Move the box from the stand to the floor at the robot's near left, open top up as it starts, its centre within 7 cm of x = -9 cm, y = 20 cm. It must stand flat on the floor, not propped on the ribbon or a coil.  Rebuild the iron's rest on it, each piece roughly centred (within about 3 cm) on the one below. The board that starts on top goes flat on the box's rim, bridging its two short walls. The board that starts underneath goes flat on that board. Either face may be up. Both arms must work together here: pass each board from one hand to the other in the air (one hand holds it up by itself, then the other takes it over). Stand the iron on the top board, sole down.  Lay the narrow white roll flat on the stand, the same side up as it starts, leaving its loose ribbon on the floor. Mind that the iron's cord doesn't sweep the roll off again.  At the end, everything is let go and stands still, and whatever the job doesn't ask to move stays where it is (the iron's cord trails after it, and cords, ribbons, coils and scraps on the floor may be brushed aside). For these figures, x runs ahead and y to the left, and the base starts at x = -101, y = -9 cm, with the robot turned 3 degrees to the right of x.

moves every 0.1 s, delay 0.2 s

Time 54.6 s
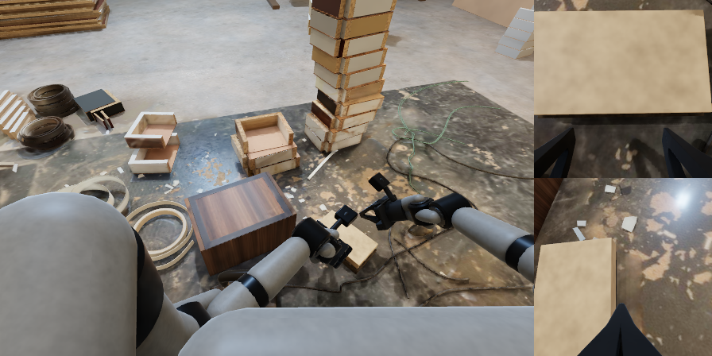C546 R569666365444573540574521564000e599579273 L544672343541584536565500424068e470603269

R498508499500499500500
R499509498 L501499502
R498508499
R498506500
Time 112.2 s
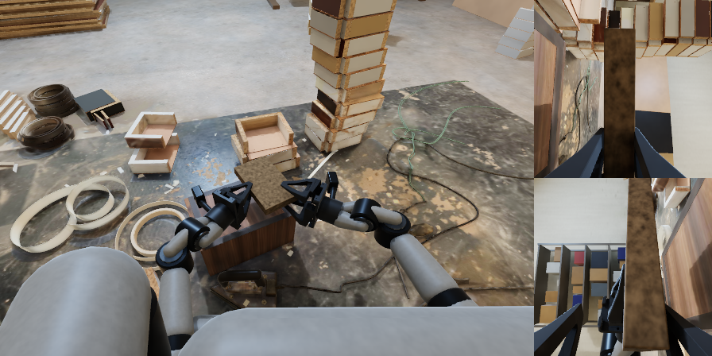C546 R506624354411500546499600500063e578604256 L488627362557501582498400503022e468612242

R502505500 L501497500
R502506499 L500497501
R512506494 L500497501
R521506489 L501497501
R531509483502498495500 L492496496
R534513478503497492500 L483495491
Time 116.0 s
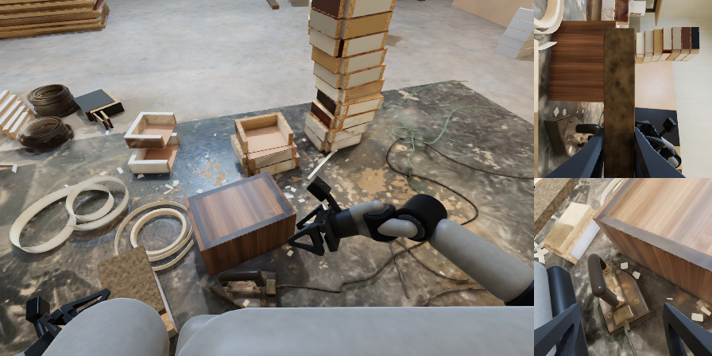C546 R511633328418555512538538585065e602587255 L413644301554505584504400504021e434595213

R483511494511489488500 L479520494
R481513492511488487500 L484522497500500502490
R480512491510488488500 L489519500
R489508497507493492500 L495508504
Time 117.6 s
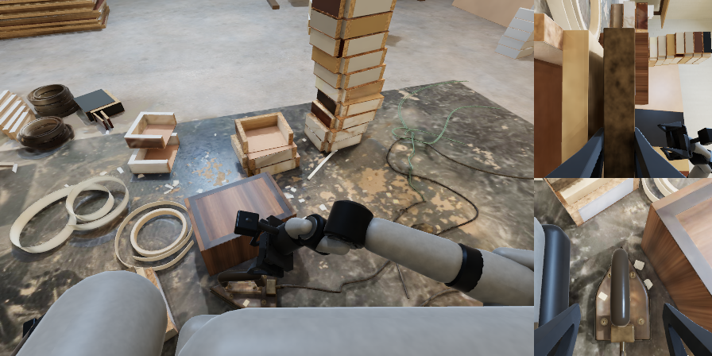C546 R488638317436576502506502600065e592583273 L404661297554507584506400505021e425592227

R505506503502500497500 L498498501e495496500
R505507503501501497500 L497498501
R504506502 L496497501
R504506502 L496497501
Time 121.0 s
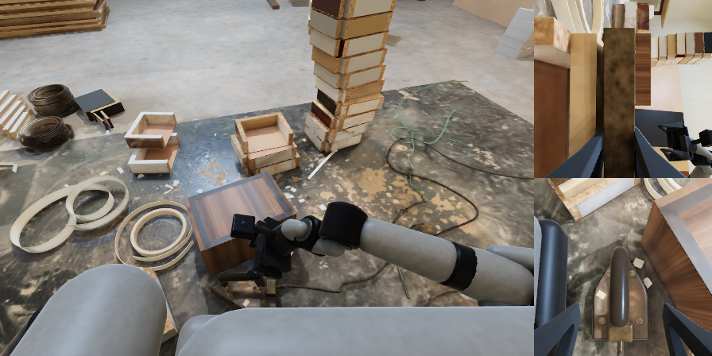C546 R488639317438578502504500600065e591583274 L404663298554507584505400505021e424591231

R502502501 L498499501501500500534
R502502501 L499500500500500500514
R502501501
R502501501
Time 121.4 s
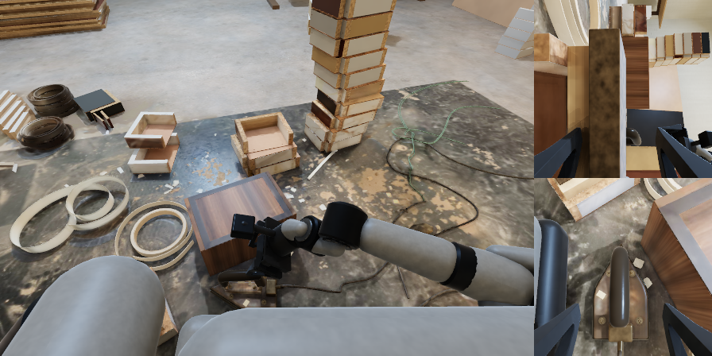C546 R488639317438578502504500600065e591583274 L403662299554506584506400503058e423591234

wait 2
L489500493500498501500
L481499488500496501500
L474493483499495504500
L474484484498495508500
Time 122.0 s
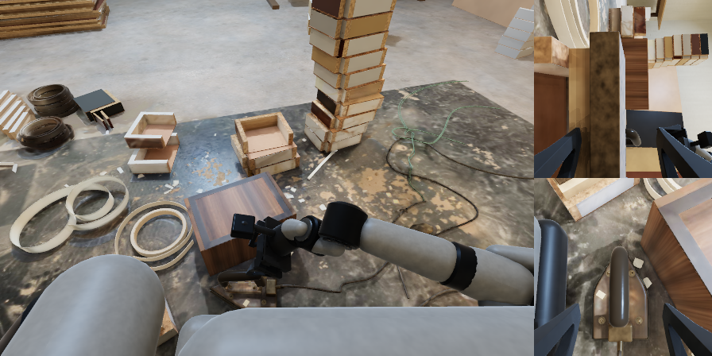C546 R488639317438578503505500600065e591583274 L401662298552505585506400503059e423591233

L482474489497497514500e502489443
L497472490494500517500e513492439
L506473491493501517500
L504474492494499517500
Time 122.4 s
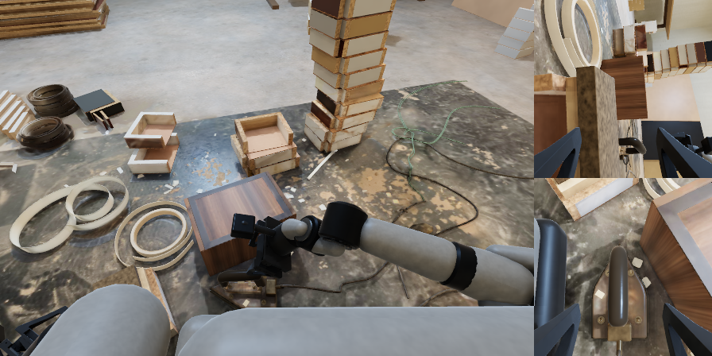C546 R488639317438578503505500600065e591583274 L391653295546513588521402504059e423588221

L506478498493499516500
L504479503493498516500e527514487
L503482513493498516500e527521501
L502487520492497516500
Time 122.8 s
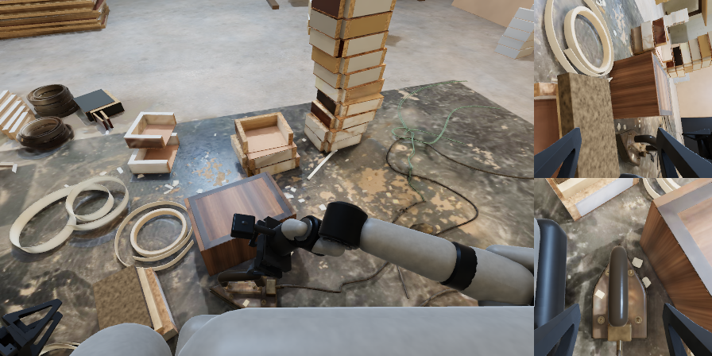C546 R488639317438578503505500600065e591583274 L392641294540532586545412512059e431588206

L503495528490496515500
L501498533490495515500
L503503537490495513500e513525536
L505507538489495511500e513524541
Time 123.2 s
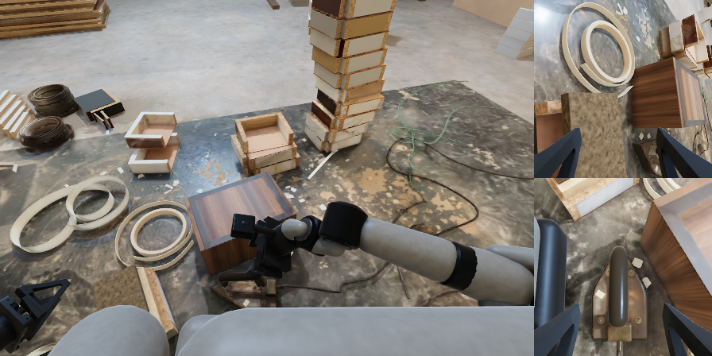C546 R488639317438578503505500600065e591583274 L393637303526551582563427525059e439595209

L503504530494496507500
L502503529494497507500
L500508530490495510500
L505506529492497507500
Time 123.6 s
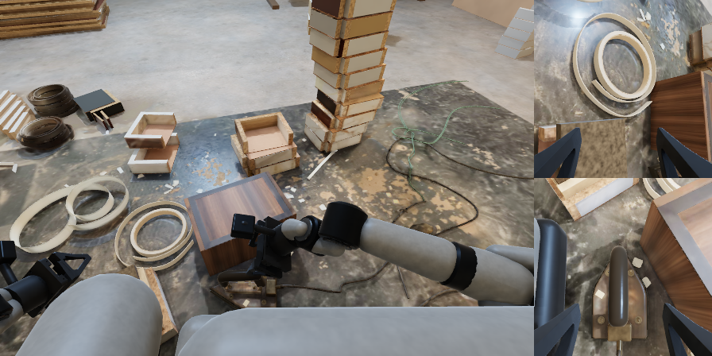C546 R488639317438578503505500600065e591583274 L394639315513564576571441538059e442602222

L503502530494497508500
L500507530490495511500
L506506529493497507500
L502502530494496507500
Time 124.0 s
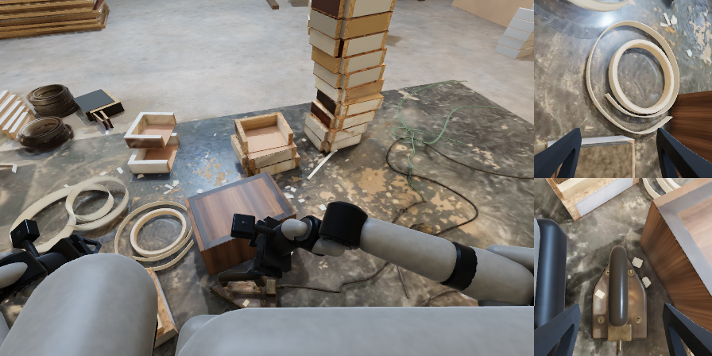C546 R488639317438578503505500600065e591583274 L394642324501573568574454548059e444605231

L497508530490495510500
L505508529492497507500e515502539
L500506529494498508500e514500538
L499512530492498509500
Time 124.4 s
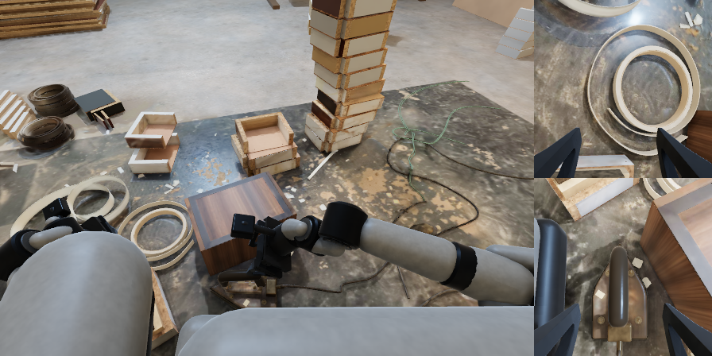C546 R488639317438578503505500600065e591583274 L396646336489581558576470557059e446606244

L503514532492499508500
L497514526495502507490
L491517520496504507490e496492520
L491519515496505506494e498493518
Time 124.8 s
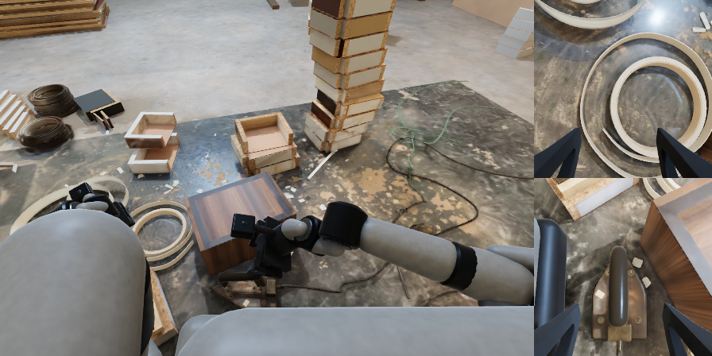C546 R488639317438578503505500600065e591583274 L397651349477584548578486561057e449604259

L496515514497504504500
L500509514499504502500
L497508509499504502496
L494507505499503503500e502497509
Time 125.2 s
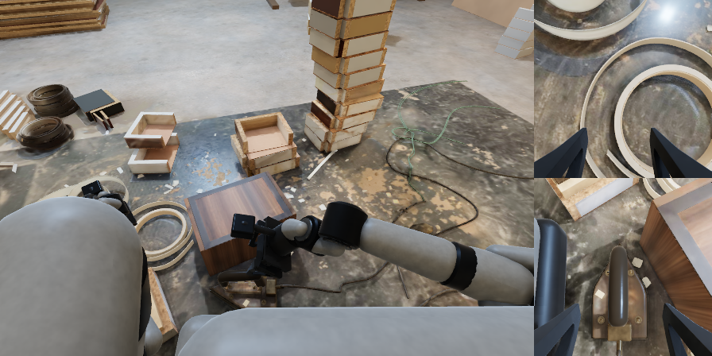C546 R488639317438578503505500600065e591583274 L394658354474585545582495557048e448602265

L495507505499503502500e505498510
L500507507500502500500
L499506506500502501500
L497505504499502502500
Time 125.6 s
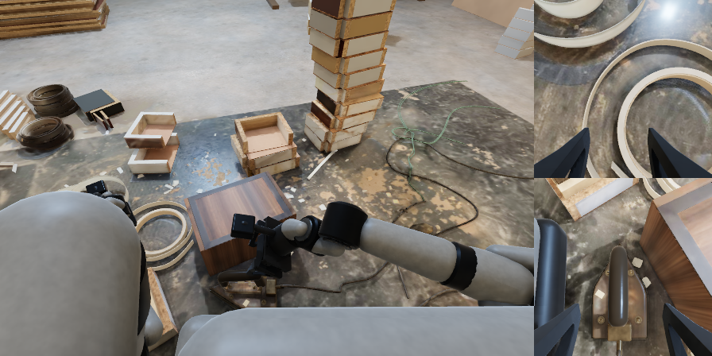C546 R488639317438578503505500600065e591583274 L392661356473585545585499553045e448600268

L499506504
L497502503
L498500502
L499499502
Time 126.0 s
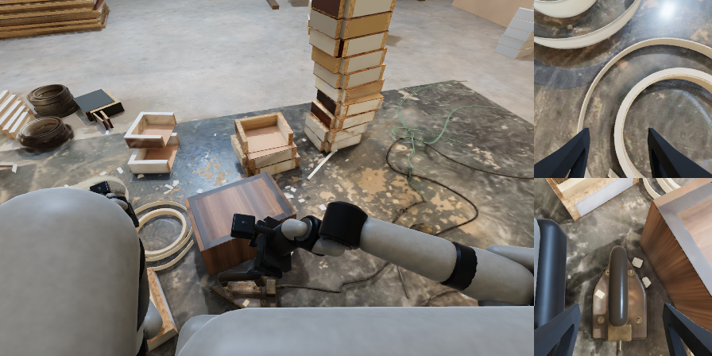C546 R488639317438578503505500600065e591583274 L392663357473585545585499552045e447599269

hold
hold
L500510500
L500519499
L502528497
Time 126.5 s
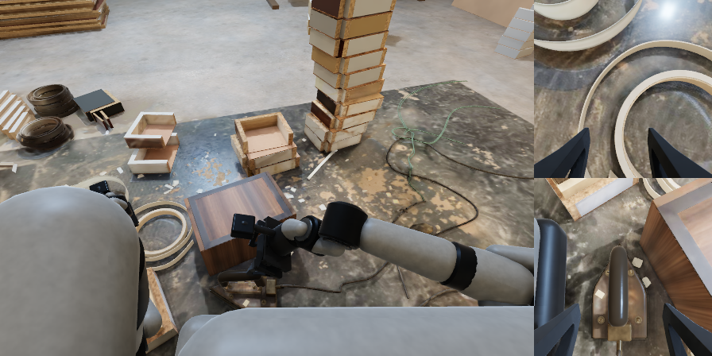C546 R488639317438578503505500600065e591583274 L392663358473585546585500552045e447599270

L502531497
L502529499
L502525501
L502520503
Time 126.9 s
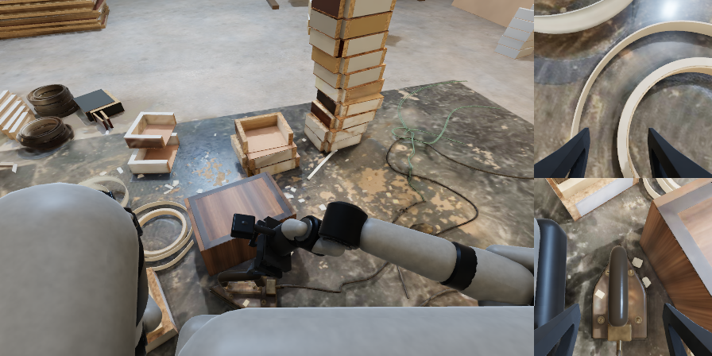C546 R488639317438578503505500600065e591583274 L392674356472585545585500552045e447597272

L502518503
L502512503
L502506504
L501501504500501500460
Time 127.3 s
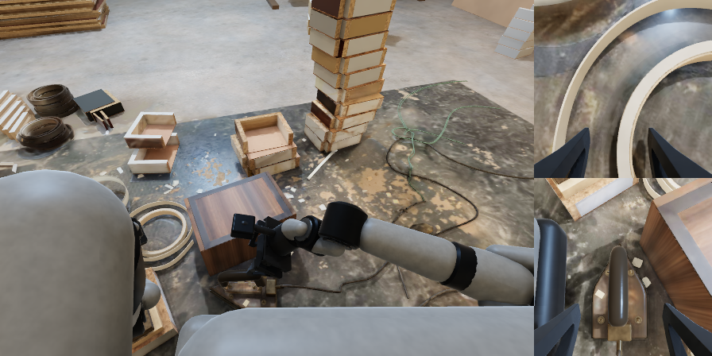C546 R488639317438578503505500600065e591583274 L392683356472585545585500552045e446593278

L501499503500501500460
L500500501500501500468
L500501500500501500486
L501501500500501500486
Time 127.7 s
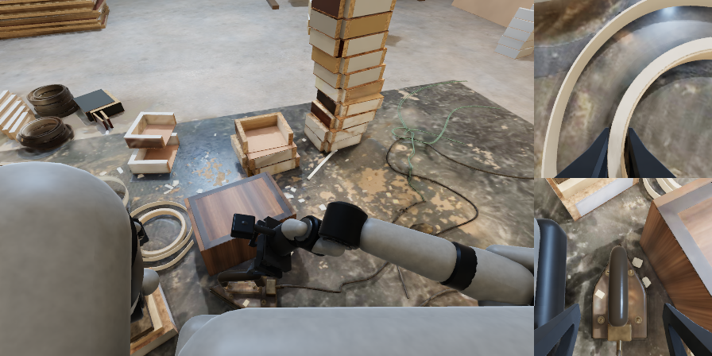C546 R488639317438578503505500600065e591583274 L392684357473585545586500552014e446590281

L501501500500500500486
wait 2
L500491500
L500481500
L500469500
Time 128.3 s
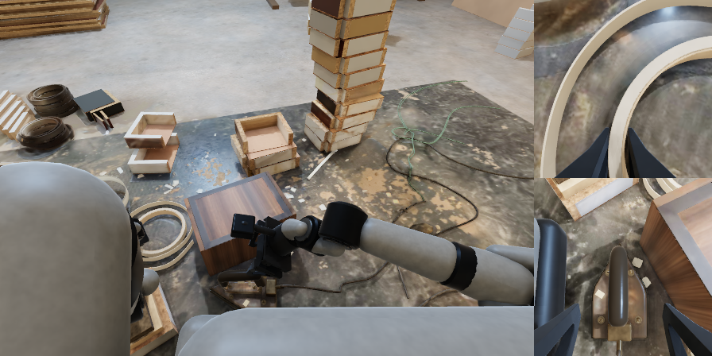C546 R488639317438578503505500600065e591583274 L392683357473585545586500551014e446591280

L499464496
L496454497
L495449499
L492444499e502503496
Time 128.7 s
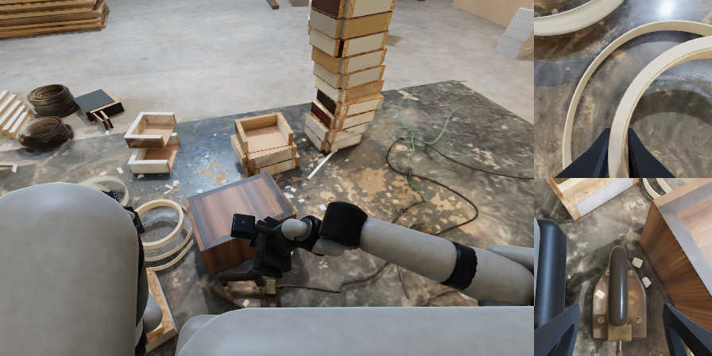C546 R488639317438578503505500600065e591583274 L393671357474585545586500550014e447598271

L493443500e501501500
L505448502501502500490
L518451505501504499490
L527469505501506500490
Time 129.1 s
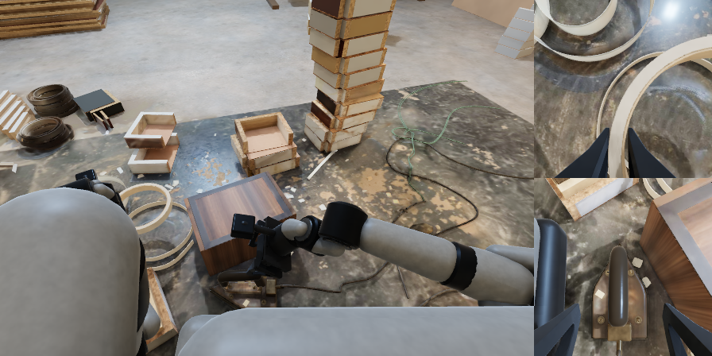C546 R488639317438578503505500600065e591583274 L390649356472585544586501552014e447599269

L535489504500507500490
L539502502499508499490
L539505501499507498490
L535501503500507500490
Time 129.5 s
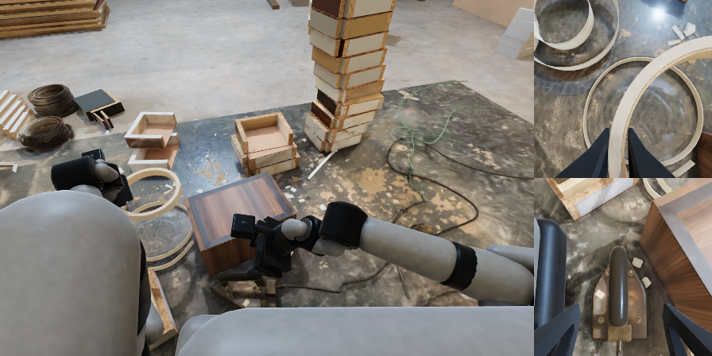C546 R488639317438578503505500600065e591583274 L399637359475584548589501545014e448600268

L537500504500507500490
L537501503500507499490
L537502503500507499490
L537502503500507500490
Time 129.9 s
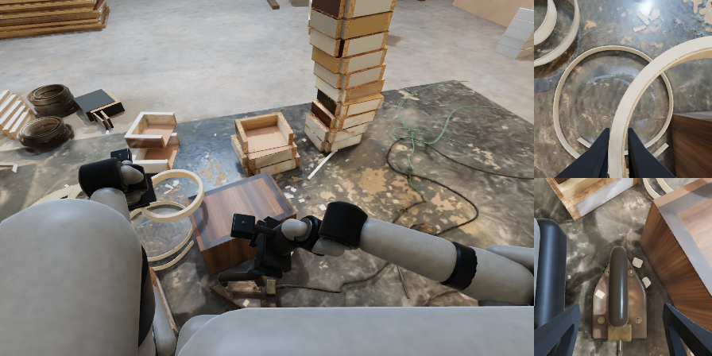C546 R488639317438578503505500600065e591583274 L415638360481585550594500534014e452603265

L537501503500507500490e515506498
L536500503500507500490e516505499
L538501504500507499490
L540501504500507499490
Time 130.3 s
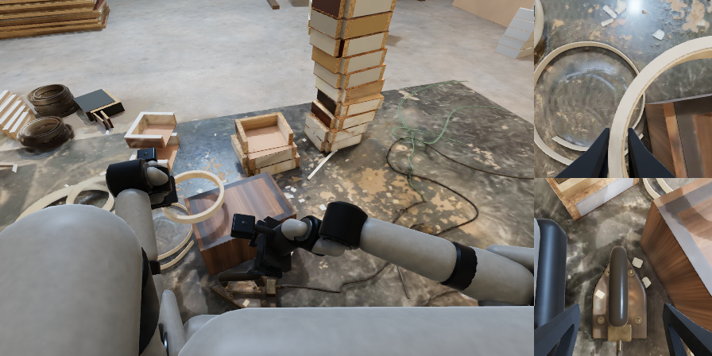C546 R488639317438578503505500600065e591583274 L429638361485585551597502525014e457606263

L537501503500506499490
L534500502500506500490
L520500501500504500490
L516504501500503500490
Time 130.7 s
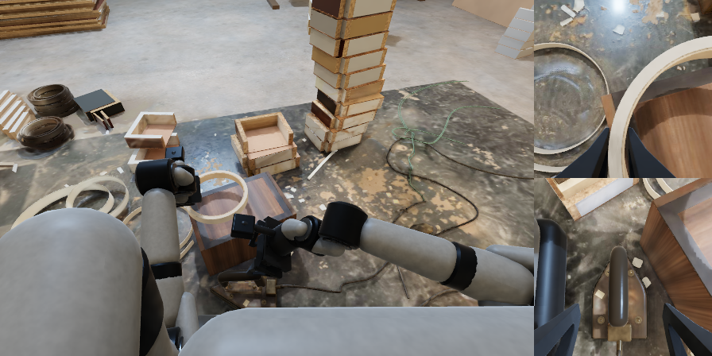C546 R488639317438578503505500600065e591583274 L445639363493585553599499515014e461607263

L516507501500503500490
L519508501500503500490
L514507501500502500490
L506508501
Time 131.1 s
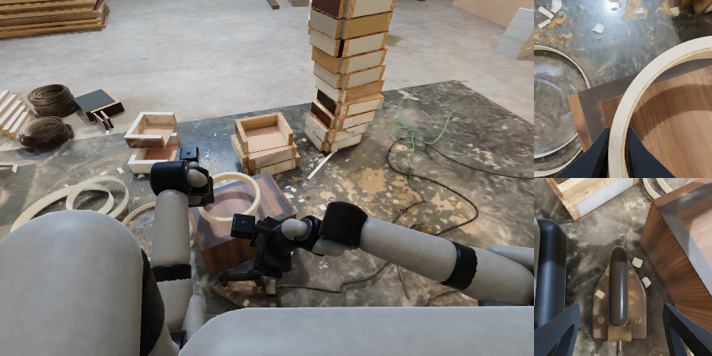C546 R488639317438578503505500600065e591583274 L453640364496585553600499509014e463607262

L502509501
L500510500
L500508500e507502499
L501508500e507502499
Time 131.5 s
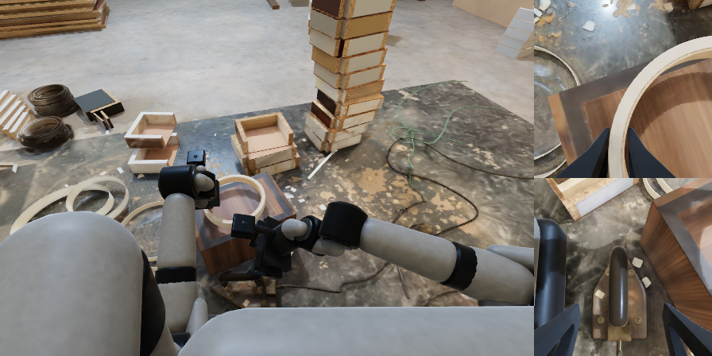C546 R488639317438578503505500600065e591583274 L455643364496584553600499508014e464608262

L504508500
L504507500
L502504500
L502501501
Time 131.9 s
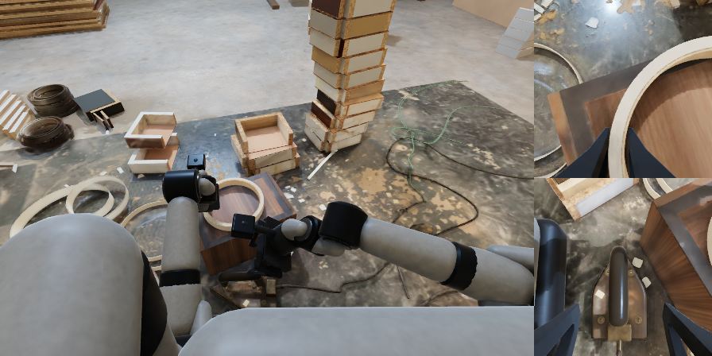C546 R488639317438578503505500600065e591583274 L454646364495585553600501509014e465608261

L502500501
L502500500
L502500500
L502500501
L502500501
L502500501
L502500500
L502500500
L502500501
L502500501
L502500501
L502500500
L502500500
hold
L502501501
L502501500
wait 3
R496508499
R493516499
R490528498
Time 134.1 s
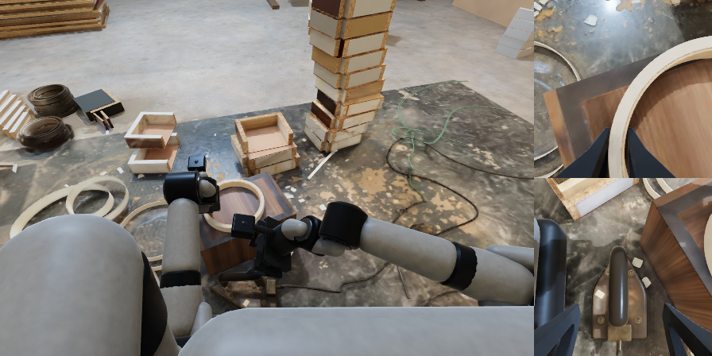C546 R488640317438579503505500600065e590584274 L455647363495585553600501509014e465608261

R485532496499499502500
R489534496
R493531496
R495525497
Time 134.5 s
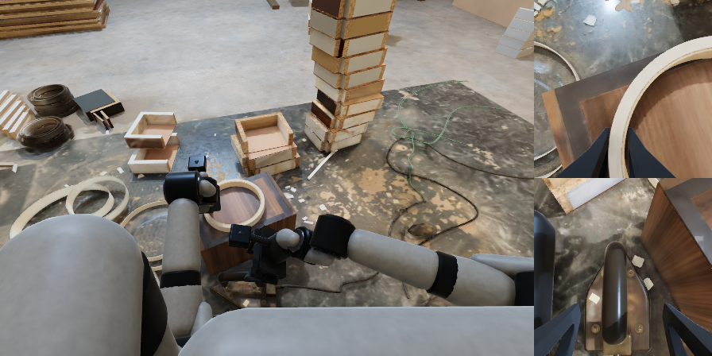C546 R485650318439579503505500600065e587587273 L455647363495585553600500509014e465608261

R496521498
R497511500500500501460 L500500500500500500532
R497504500500500500460 L500500501500500500532
R497499500500500500460 L500500500500500500527
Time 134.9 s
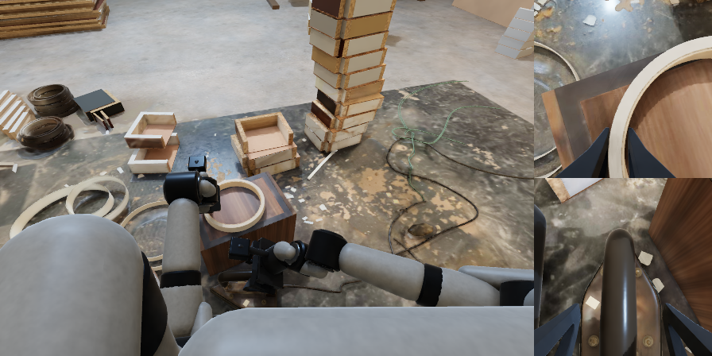C546 R484660316439579502504501600059e584590272 L455647363495585553600500509015e465608261

R498499501500500501469 L500500500500500500507
R498499501501500501476
R499500500500500500476
R499500500500500500476
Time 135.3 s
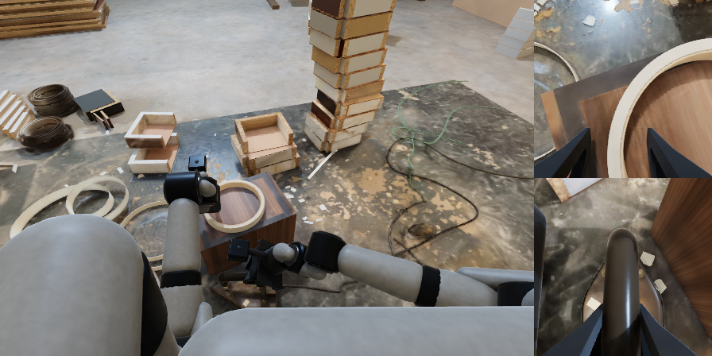C546 R484660316438579502504501600025e583591272 L455647364495585553600500509043e466608261

L499489500
L499478500
R492491504502500503490 L489467497
R486482507504499506490 L479463495502499501500
R484479508504499506490 L466477490503498502500
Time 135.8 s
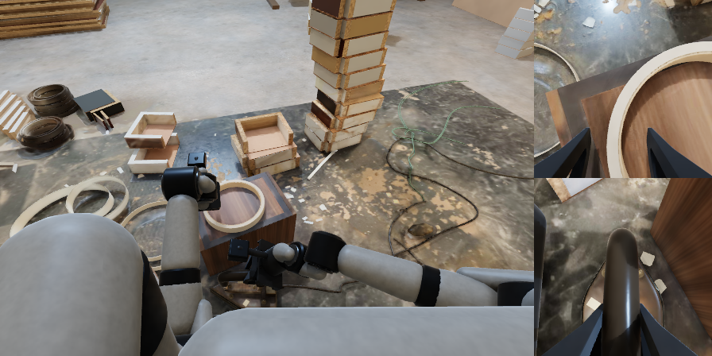C546 R484660316438579502504501600025e583591272 L456642363496585553600499508043e465608261

R481475509505499508490 L463492487504498502500
R477470510505498509490 L461501484503498502500
R477469510505498509490 L474502488
R476465511505498509490 L475499490502499501500
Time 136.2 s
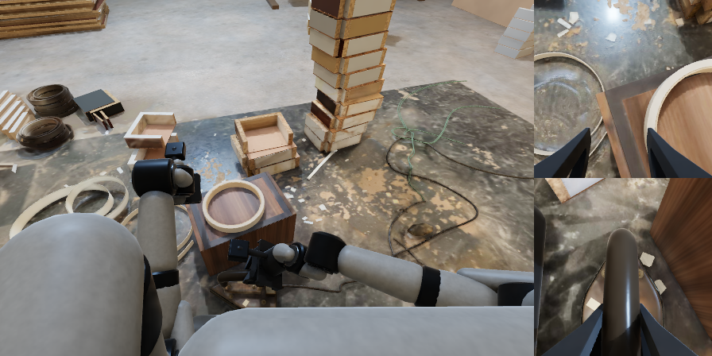C546 R484660316438578502504500600025e583591272 L444633360494582557599500510043e459608259

R474459512506498510490 L471498489503498501500
R472454513506498511490 L460499484503497502500
R472454513506497511490 L475501488
R473446512506497510490 L475500489502499501500
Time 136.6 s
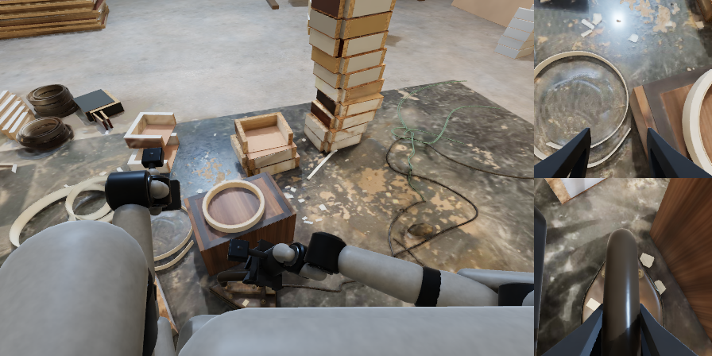C546 R484660316438578502504500600025e583591271 L435632357492580560599500513043e455608254

R475437512506497510490 L471498489504499501500
R475431512507497510490 L460498485504497502500e482496480
R474439512507497510490 L476501489e485496486
R476440509506497510490 L474501489501499502500
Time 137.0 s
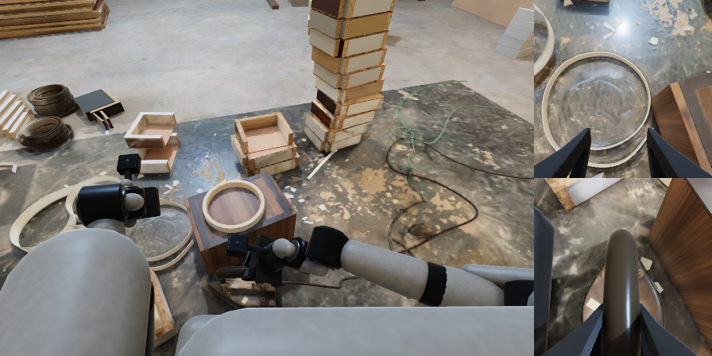C546 R483654316438578502504500600025e585589272 L422632352491576564599500515043e450608248

R479438506505497509490 L467500487502498502500
R480433506505497509490 L459500483502497502500
R478440509507497509490 L475501489
R477438509507496510490 L476501490502499501500
